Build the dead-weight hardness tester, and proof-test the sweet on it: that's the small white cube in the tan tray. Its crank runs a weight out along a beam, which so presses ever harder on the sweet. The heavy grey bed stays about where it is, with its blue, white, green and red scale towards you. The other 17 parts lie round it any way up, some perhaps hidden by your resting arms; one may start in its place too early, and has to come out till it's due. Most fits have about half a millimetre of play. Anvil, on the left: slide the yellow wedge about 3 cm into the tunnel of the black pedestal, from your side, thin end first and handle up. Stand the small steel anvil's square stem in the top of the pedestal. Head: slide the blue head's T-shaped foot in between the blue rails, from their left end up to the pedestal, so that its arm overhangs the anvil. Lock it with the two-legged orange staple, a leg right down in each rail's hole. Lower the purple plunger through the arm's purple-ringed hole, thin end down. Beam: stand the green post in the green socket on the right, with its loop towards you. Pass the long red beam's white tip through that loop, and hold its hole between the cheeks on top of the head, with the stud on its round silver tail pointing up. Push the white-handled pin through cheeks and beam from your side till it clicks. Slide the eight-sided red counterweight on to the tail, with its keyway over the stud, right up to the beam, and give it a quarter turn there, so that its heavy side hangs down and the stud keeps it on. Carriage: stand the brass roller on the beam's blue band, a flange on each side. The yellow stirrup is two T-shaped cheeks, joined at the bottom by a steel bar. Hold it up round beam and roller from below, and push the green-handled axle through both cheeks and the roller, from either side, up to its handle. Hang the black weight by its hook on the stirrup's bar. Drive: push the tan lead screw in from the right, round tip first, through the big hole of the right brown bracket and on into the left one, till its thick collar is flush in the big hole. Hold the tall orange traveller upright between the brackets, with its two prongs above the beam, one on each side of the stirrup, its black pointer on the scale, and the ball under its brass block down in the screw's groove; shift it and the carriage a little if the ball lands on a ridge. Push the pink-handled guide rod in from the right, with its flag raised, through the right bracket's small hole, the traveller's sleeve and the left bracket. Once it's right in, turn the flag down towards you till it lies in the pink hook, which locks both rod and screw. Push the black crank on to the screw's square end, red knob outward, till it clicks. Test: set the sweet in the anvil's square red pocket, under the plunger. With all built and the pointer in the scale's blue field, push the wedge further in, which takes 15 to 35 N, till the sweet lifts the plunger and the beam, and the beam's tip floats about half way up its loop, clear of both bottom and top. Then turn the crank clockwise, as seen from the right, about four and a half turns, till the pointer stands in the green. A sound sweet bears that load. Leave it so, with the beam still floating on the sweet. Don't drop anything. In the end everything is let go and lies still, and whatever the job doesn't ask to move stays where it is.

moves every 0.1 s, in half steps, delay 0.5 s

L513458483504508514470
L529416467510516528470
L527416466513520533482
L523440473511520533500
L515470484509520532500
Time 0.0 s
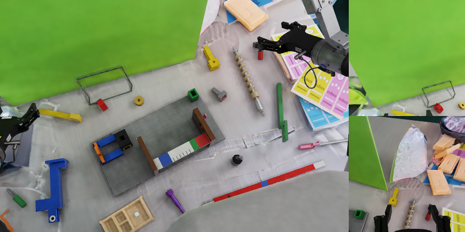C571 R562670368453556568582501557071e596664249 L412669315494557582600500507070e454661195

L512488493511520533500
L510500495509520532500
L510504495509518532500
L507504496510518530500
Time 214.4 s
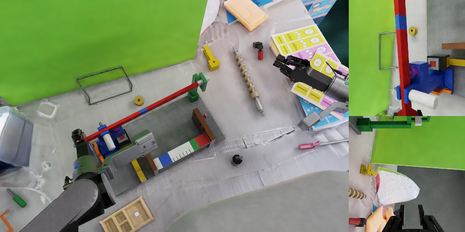C571 R571690360416503554497400501023e634621283 L445692303472578555535562430036e414631204

L500500500467500484490
L500500500465500483490
L500500500465500483490
L499500498465500483490
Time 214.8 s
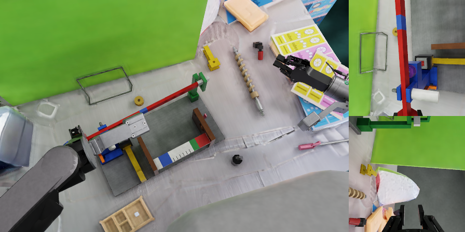C571 R571690360416503554497400501023e634621283 L445693302484593533541537417036e411626214

L498500499480500490490
L496498501
hold
hold
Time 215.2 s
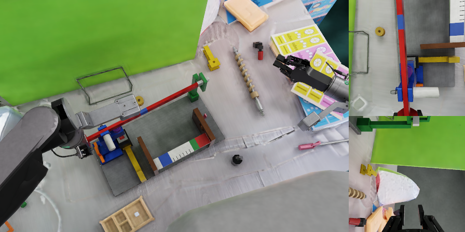C571 R571690360416503554497400501023e634621283 L446693302496600509544510411036e410621223

L500500500
L499498502
L499498502500500500514
L500498500502500501510e496488501
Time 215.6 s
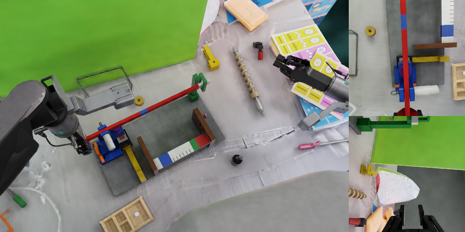C571 R571690360416503554497400501023e634621283 L446693302501600501544500410036e409617229

L500500500502500501508e496488501
L496500499
hold
hold
hold
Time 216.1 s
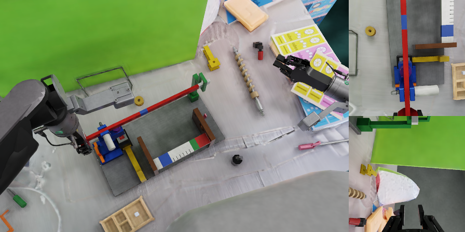C571 R571690360416503554497400501023e634621283 L446693302501600501544501410044e409617229

hold
hold
hold
L499472498
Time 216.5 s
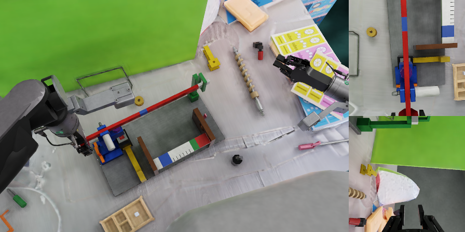C571 R571690360416503554497400501023e634621283 L446693302500600501544501410045e409614230

L499444498
L510442530504502493496
L521456554508502486500
L515478540507500492500
L519488543507498490500e504484522
L529492559509500484500e506484529
L525488570511500484500
L517494541505500489500
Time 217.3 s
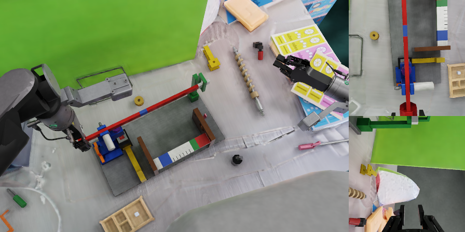C571 R571690360416503554497400501023e634621283 L448683306506600502544500410042e408611232

L521500542505500489500
L529504557509500484500e514502529
L534502567510500480500e517504534
L515502540505500491500
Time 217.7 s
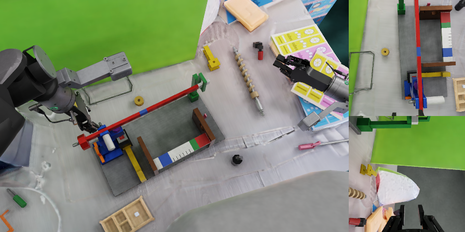C571 R571690360416503554497400501023e634621283 L453681316516598508545500410041e409610236

L518514539506500487500
L527528550510500480500
L524532545510498482500
L517546526507498483500
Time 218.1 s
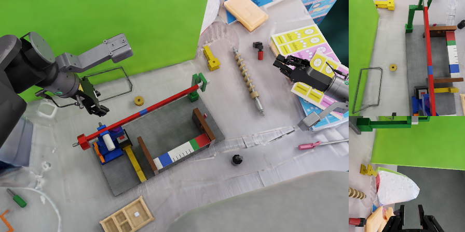C571 R571690360416503554497400501023e634621283 L458681327526595514545500411041e412612241

L512562516508500479500e512536495
L508570509508498481500
L505574504507498483500
L508574502508500481500
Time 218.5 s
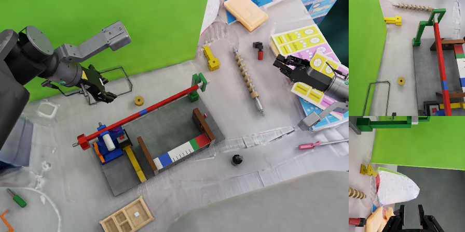C571 R571690360416503554497400501023e634621283 L462685336536591519545501411041e415616244

L504572501506498481500
L504550501503498488500
L504540501503498490500
L507536504505500489500
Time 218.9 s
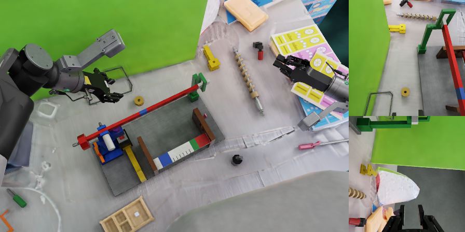C571 R571690360416503554497400501023e634621283 L463697339548584526545502411041e418623244

L504538501503500490500
L504530501502500492500
L504522501502500494500
L504520501502500494500
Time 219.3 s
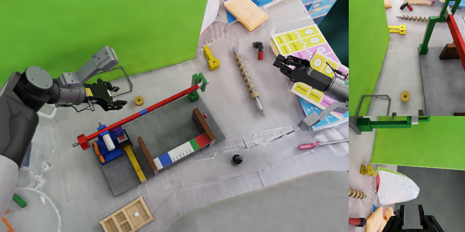C571 R571690360416503554497400501023e634621283 L464708340556578529546501411041e421629243

L504516501
L504514499501498496500
L506514502502500494500
L504516501
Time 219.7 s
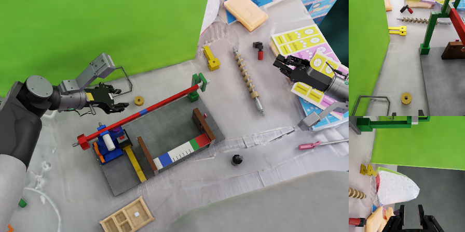C571 R571690360416503554497400501023e634621283 L464714340560574531546500411041e424632245

L504510501501500496500
L504504499
L504502499
L504500499
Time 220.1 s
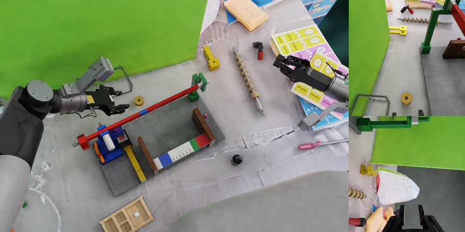C571 R571690360416503554497400501023e634621283 L464717340562572532546500411041e426634245

L504500499
hold
hold
hold
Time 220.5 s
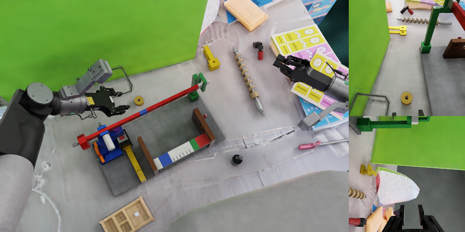C571 R571690360416503554497400501023e634621283 L464718341563571532546500411041e428635247

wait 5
L516516509502498501500
L527530514
L530536511
L521530508
L515526506
L511522505
L507516504
L505514504
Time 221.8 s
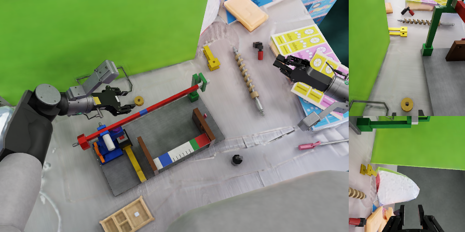C571 R571690360416503554497400501023e634621283 L469722343563570534547501412041e432637249

L505512504
L505512504
L505512504
L505512504
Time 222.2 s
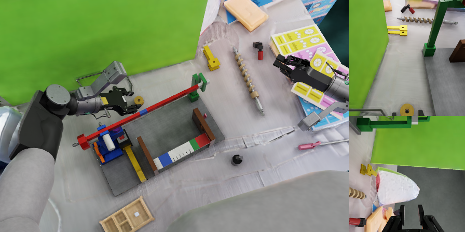C571 R571690360416503554497400501023e634621283 L472726344563570534547500412041e437638252

L501508502499500502460
L498502501501500502460
L494500500501500502472
L494502498499500502472
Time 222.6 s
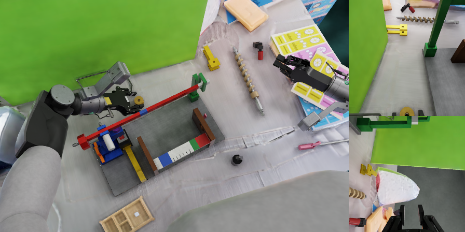C571 R571690360416503554497400501023e634621283 L474728345563570534547500412041e439639254

L494504498498500501472
L496504499
hold
hold
